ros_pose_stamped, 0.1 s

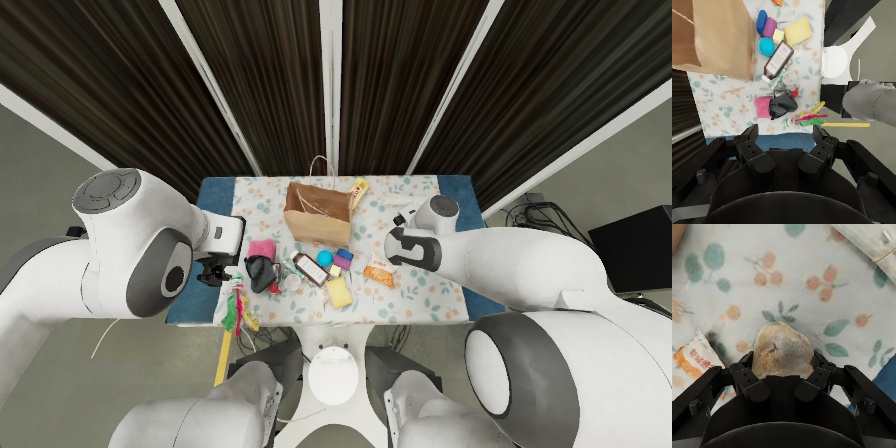R 476 -248 30, 0 0 -100, 54 -84 0, 85. L 333 262 313, 1 0 -100, -100 -1 -1, 85. Camera 208 -3 867, 38 3 -93, 5 -100 -1
right_pose: {position: {x: 0.4764, y: -0.2477, z: 0.0304}, orientation: {x: -0.959, y: -0.282, z: 0.002, w: 0.001}}
right_gripper: {position: 0.0850}
left_pose: {position: {x: 0.3335, y: 0.2620, z: 0.3134}, orientation: {x: -0.712, y: 0.702, z: -0.003, w: 0.003}}
left_gripper: {position: 0.0850}

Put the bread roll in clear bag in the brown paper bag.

right_pose: {position: {x: 0.4788, y: -0.2475, z: 0.0157}, orientation: {x: -0.959, y: -0.282, z: -0.001, w: 0.002}}
right_gripper: {position: 0.0846}
